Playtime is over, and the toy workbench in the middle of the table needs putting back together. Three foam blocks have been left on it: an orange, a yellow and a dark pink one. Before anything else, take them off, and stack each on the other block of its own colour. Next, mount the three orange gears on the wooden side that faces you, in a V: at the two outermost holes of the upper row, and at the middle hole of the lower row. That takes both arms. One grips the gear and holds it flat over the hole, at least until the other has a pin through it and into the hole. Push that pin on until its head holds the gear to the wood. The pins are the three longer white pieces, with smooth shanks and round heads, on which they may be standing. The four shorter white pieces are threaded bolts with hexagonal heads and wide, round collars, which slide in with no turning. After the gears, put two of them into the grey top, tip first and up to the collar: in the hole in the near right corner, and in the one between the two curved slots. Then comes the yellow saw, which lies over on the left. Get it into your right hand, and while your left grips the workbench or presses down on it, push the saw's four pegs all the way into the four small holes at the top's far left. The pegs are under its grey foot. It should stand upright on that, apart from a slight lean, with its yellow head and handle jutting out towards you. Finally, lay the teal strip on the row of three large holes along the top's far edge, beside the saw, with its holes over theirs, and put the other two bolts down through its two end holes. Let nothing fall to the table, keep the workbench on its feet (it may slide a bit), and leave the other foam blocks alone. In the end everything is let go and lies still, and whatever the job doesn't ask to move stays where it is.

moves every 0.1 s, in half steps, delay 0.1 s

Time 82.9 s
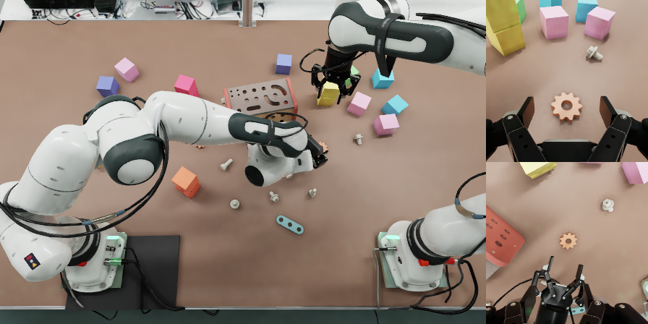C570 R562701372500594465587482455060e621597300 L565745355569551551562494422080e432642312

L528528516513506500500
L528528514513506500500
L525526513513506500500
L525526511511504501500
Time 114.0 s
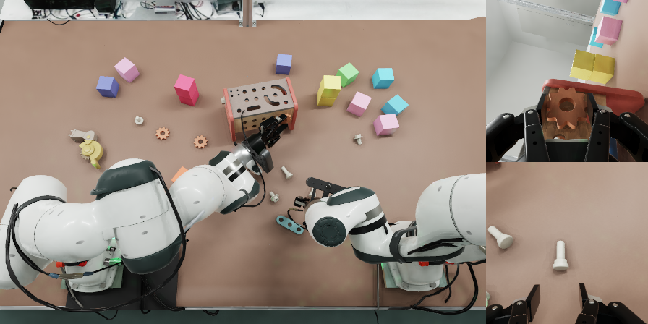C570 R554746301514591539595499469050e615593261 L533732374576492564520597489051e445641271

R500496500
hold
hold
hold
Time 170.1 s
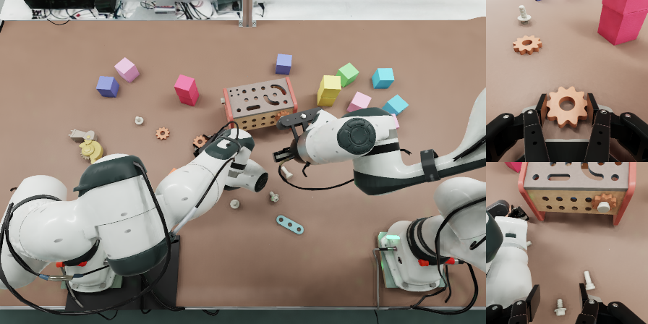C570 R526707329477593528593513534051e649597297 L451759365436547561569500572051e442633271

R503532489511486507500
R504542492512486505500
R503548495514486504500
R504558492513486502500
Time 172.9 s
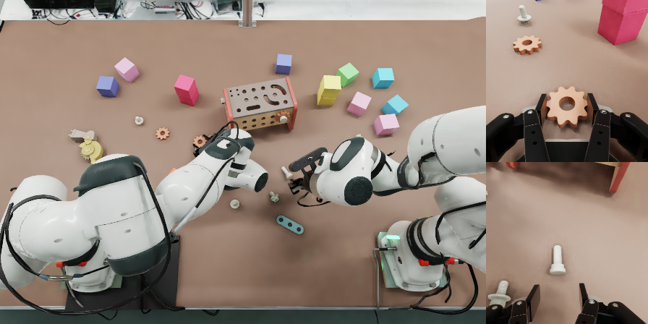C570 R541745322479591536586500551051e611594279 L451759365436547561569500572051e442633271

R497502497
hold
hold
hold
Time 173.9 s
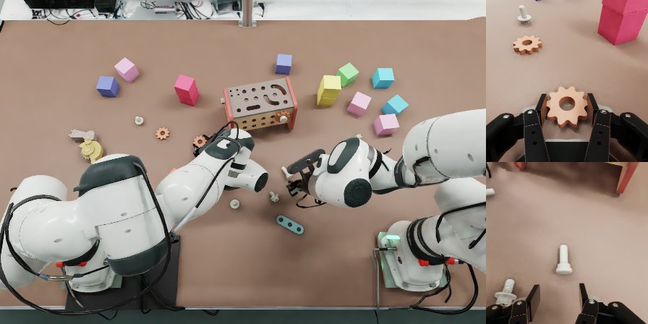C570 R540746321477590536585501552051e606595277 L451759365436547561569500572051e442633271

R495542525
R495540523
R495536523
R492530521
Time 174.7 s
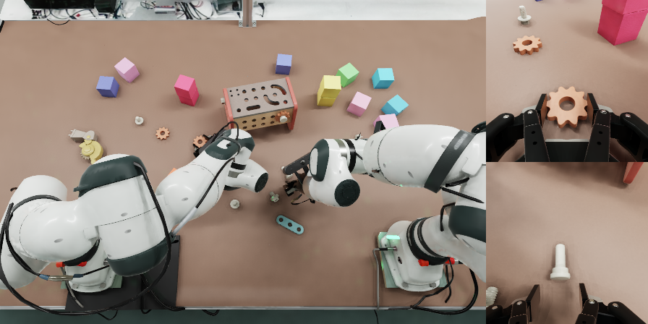C570 R539757324479591536585499552051e591602276 L451759365436547561569500572051e442633271

R488508523
R490502526
R490498526
R488498523
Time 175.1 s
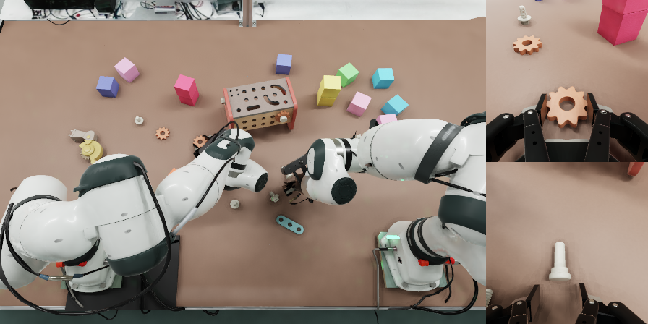C570 R539760324480592535586499552051e589604280 L451759365436547561569500572051e442633271

R488496521
R488496521
R488494523
R489492525506500504500e513496519
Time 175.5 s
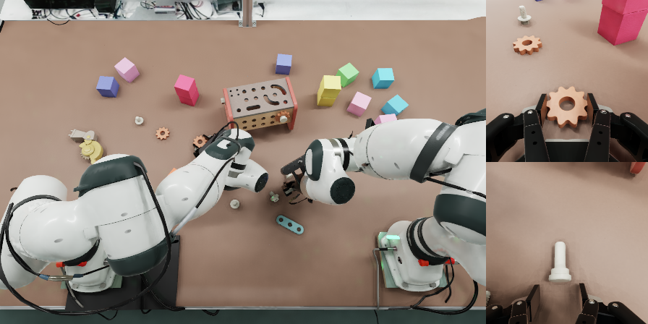C570 R538761324480592534585499552051e588605281 L451759365436547561569500572051e442633271

R491490524e514494518
R493490523
R500500500500500500500
hold
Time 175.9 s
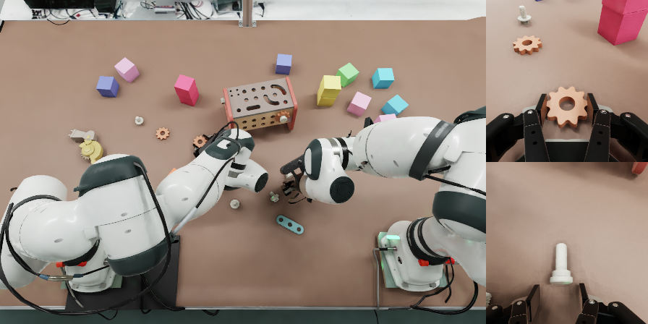C570 R538761325479592534585500552051e588605282 L451759365436547561569500572051e442633271

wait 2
R499498504
R498496507
R497496511503500501500
R497494516
R495492518505500503500
R495492523507500502500
R495492523507500502500
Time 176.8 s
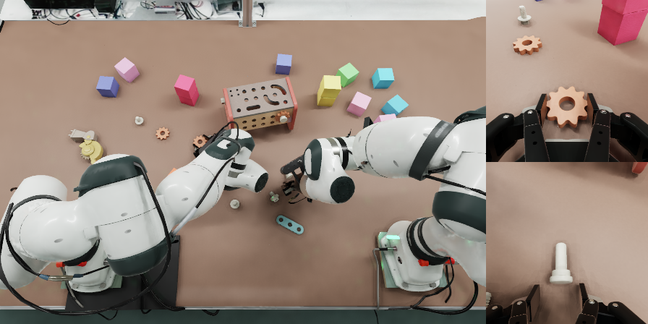C570 R538761325479592534585500552051e588605282 L451759365436547561569500572051e442633271

R492492521505500503500e512494511
R492492521505500503500e512494511
R495492523507500502500
R497492522507500502500
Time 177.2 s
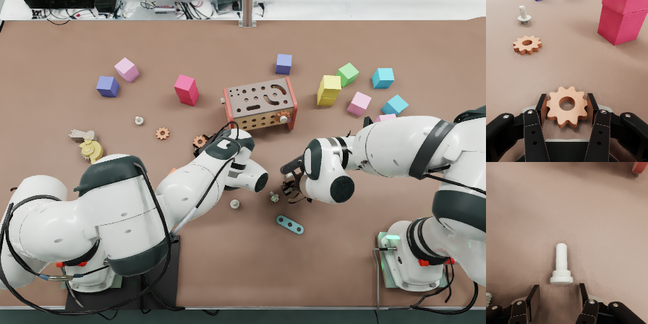C570 R538761325479592534586501552051e588605282 L451759365436547561569500572051e442633271

R496492520507500502500
R496492520507500502500
R496492520507500502500
R496492520507500502500
R496492520507500502500
R496492520507500502500
R496492520507500502500
R496492520507500502500
R496492520507500502500
R496492520507500502500
R496492520507500502500
R496492520507500502500
R496492520507500502500
R496492520507500502500
R496492520507500502500
R498492520507500502500
R498492520507500502500
R498492520507500502500
R498492520
R500500500500500500500
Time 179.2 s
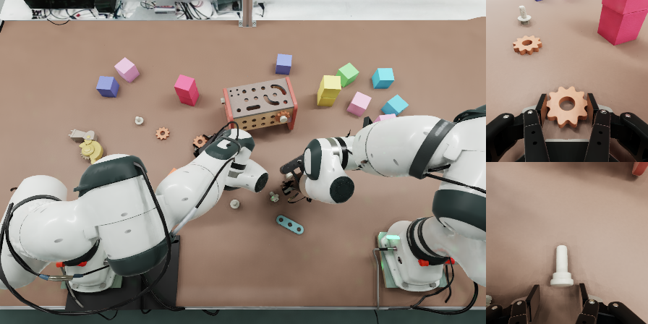C570 R537761325479591534586500552051e588605282 L451759365436547561569500572051e442633271

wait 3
R499498504
R499496509503500501500
R500494513
R499490517
R499490517
R499492517
R499492517
R499492517
R499492517
R499492517
R499492515
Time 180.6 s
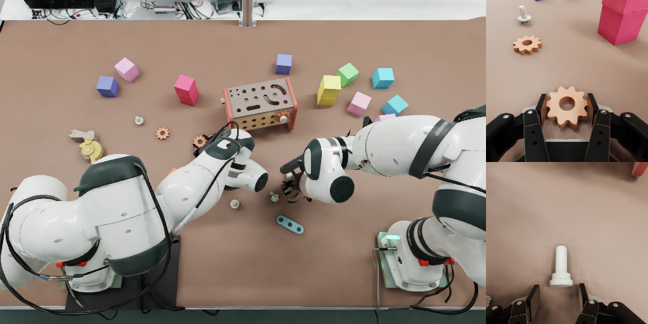C570 R538761326479591535585500552051e588605283 L451759365436547561569500572051e442633271

R497492511
R496492506
R496494501
R497494499
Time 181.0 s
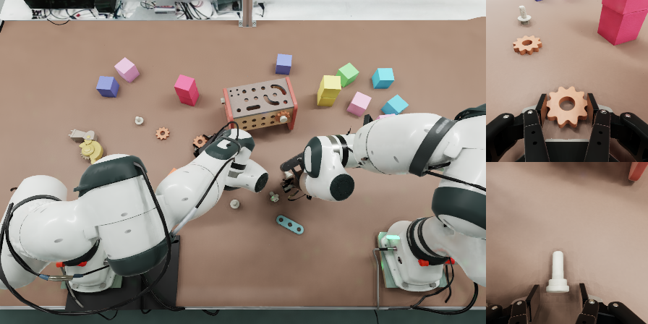C570 R537761327479591535586500552051e588605283 L451759365436547561569500572051e442633271

R499496498
R499496498
R499496498
R499496498
R499496498
R499496498
R499496496
R499496496
R499496498
R499496498
hold
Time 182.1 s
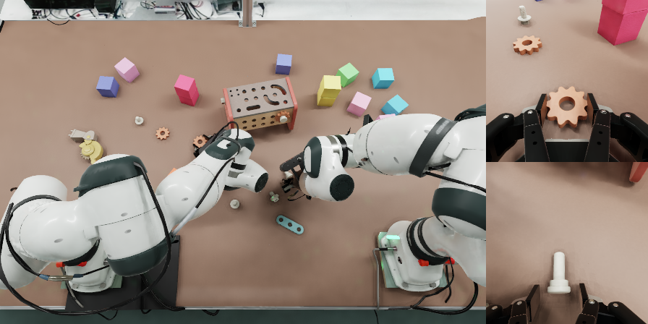C570 R537760327478591535585500552051e588605283 L451759365436547561569500572051e442633271

hold
hold
hold
R504500499
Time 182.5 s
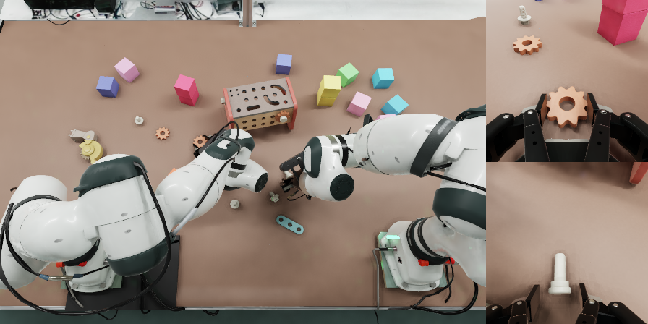C570 R537760327478591535585500552051e589605283 L451759365436547561569500572051e442633271

R504500499
R504502499
R504500499
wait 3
R507474489
R512448479
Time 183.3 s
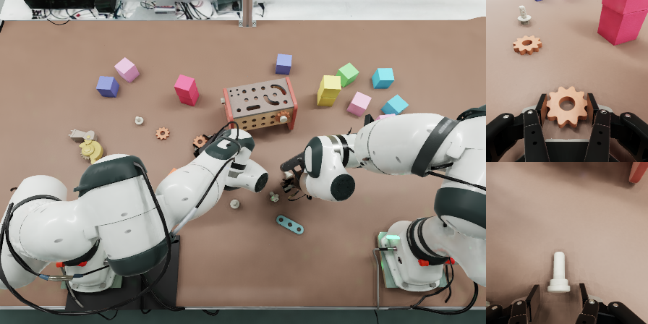C570 R537760327478591536585500552051e591603281 L451759365436547561569500572051e442633271

R515434470502500499500
R517430461
R518434458
R521440462
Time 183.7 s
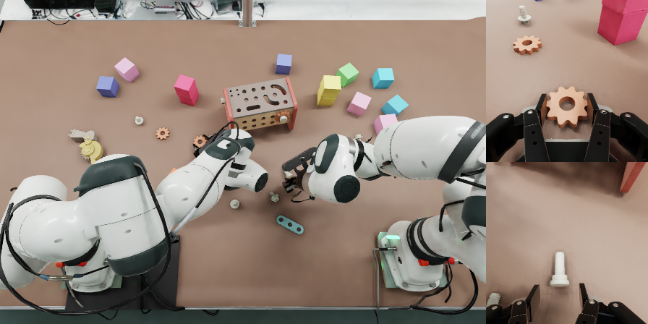C570 R539751324479591537585498552051e600598278 L451759365436547561569500572051e442633271

R517456475
R510472484
R502484493
R496494501
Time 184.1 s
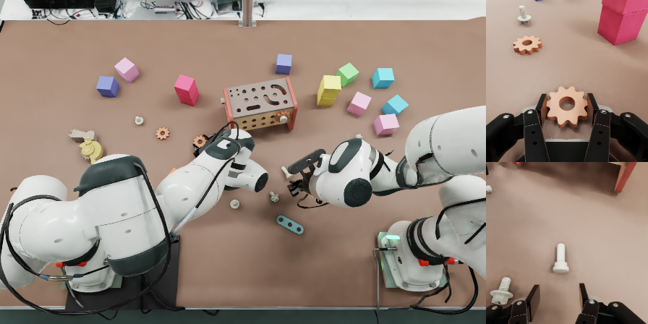C570 R542745321478591536585500552051e611594280 L451759365436547561569500572051e442633271

R493500504
R492502507
R492502507
R493502504
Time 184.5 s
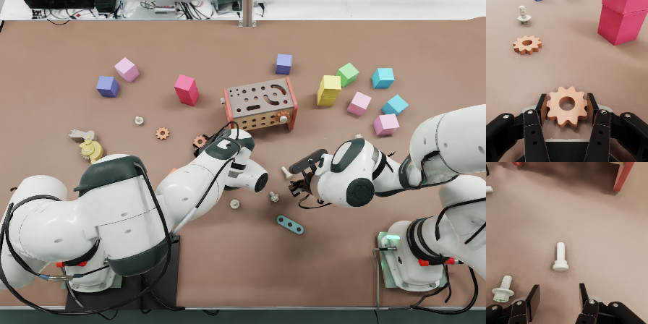C570 R542745321478591536585500552051e613594281 L451759365436547561569500572051e442633271

R493502504
R493502504
R496502506
R497504505
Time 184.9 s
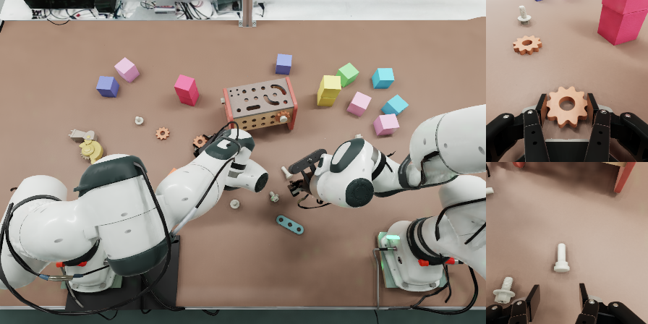C570 R541745321478591536585500552051e613594281 L451759365436547561569500572051e442633271

R499504503
R501504502
hold
hold
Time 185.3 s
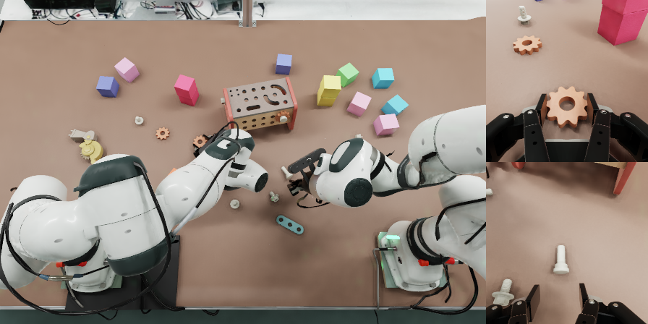C570 R541745322479591537586499552051e612594280 L451759365436547561569500572051e442633271

hold
R499500496
R499500496
hold
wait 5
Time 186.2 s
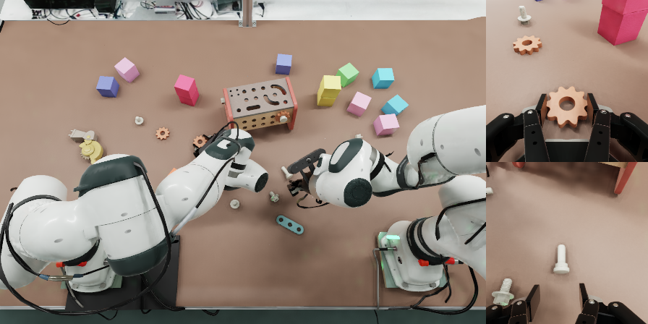C570 R541745321479591537585499552051e611594280 L451759365436547561569500572051e442633271

R497510505
R494522508501502502500
R492532513
R490540520
R489548525
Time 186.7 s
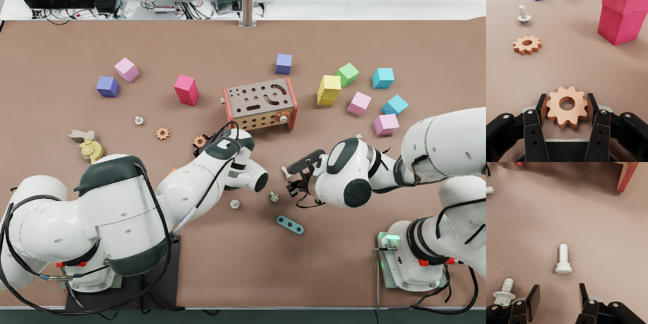C570 R540748321477590536585500552051e606596279 L451759365436547561569500572051e442633271

R490550528
R492542528
R494536527
R493526525
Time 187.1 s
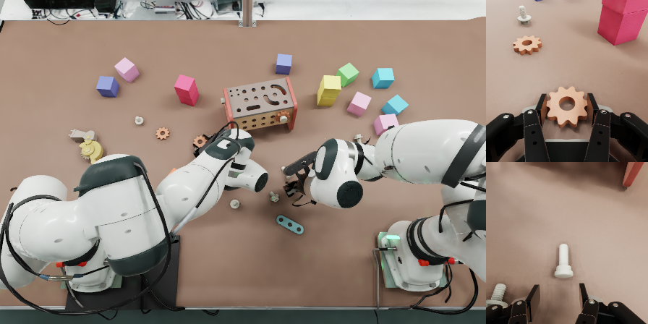C570 R539755323479591537585499552051e595600277 L451759365436547561569500572051e442633271

R493518523
R493512523e491510530
R495510523e496508533
R495506525
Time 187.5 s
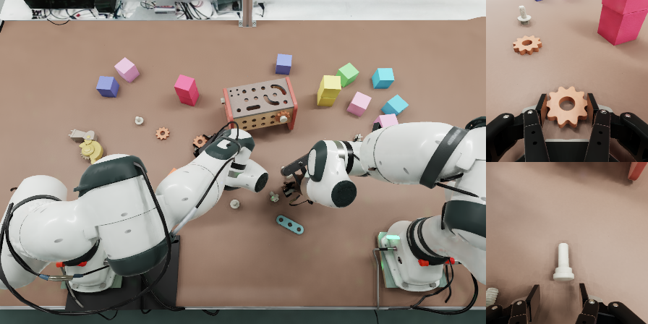C570 R538759323480591536585499552051e590603278 L451759365436547561569500572051e442633271

R497500528
R495496529
R493496525504502505500
R493496523504502505500
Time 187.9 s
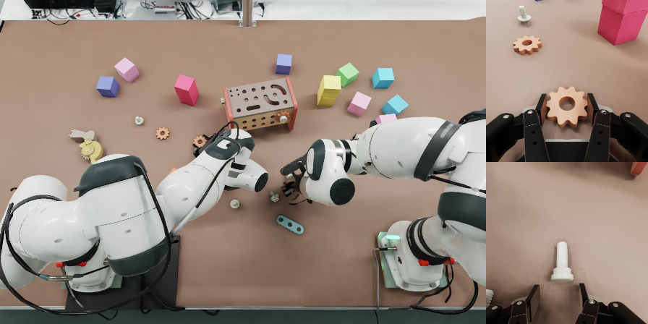C570 R538760324480592535585499552051e589604281 L451759365436547561569500572051e442633271

R493496525504502505500
R495494525504502505500
R495492525504502505500
R497490524
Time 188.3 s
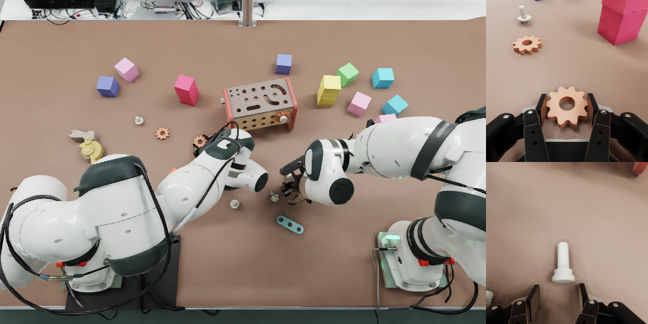C570 R538761324479592534586500552051e589605282 L451759365436547561569500572051e442633270

R497490524
R497490524
R498492520
R498492513
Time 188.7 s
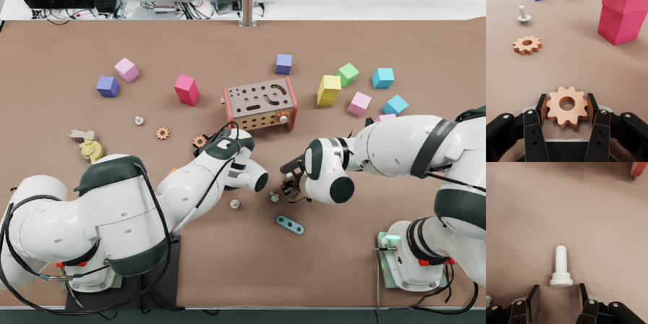C570 R538761326479591535586500551051e589605282 L451759365436547561569500572051e442633270

R497494505
R498494501
R497496499
R499496498
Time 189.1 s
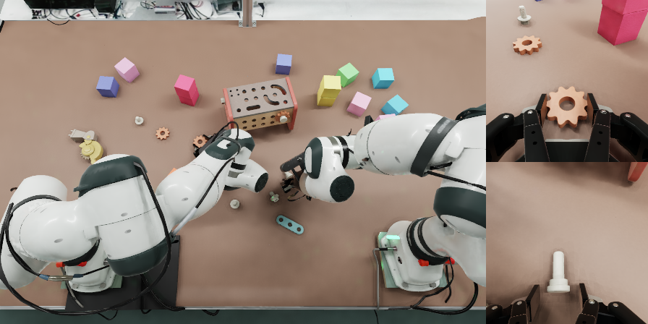C570 R537761327478591536586500551051e589605283 L451759365436547561569500572051e442633270

R499496498
R500496500
R500496500
R500496500
R500496500
R500496500
R500496500
R500496500
R502496499
hold
